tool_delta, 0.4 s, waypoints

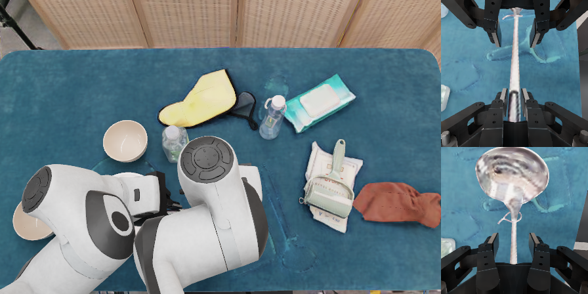R -18 726 137, 0 100 0, 9 0 -100, 42. L -105 741 129, 48 88 5, 11 0 -99, 19. Camera 874, 0 93 36, 100 0 0

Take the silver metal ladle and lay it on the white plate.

R517501441501500501501 L480487491497500507481
